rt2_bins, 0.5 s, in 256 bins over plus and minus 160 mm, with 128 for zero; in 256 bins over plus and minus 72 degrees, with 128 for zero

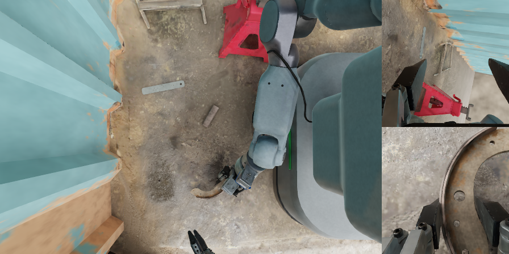R 233 164 40, 38 47 -80, 79 -62 1, 37. L 335 248 306, 48 -81 -33, 22 -25 94, 67. Camera 343 0 1074, 0 -6 -100, -100 -1 0

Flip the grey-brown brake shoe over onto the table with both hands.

0 157 98 215 160 142 110 255 131 112 132 116 128 129 88
